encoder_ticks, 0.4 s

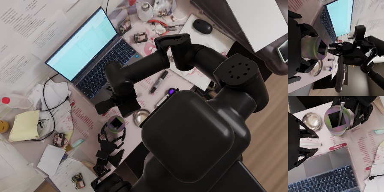R joints -41 -11 73 -91 -73 89 -30, 283 28 64, 2 7 -100, 94 -33 0, 36. L joints 26 24 -12 -69 14 -44 -55, 235 137 54, 42 -90 -14, -91 -42 0, 83. Camera 142 37 1217, 8 -8 -99, -73 -69 0
1587,1926,2874,1008,1220,3064,1709,36,2341,2319,1916,1263,2202,1549,1421,83

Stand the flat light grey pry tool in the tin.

1530,1963,2938,1096,1157,3043,1697,37,2341,2319,1916,1263,2202,1549,1421,71
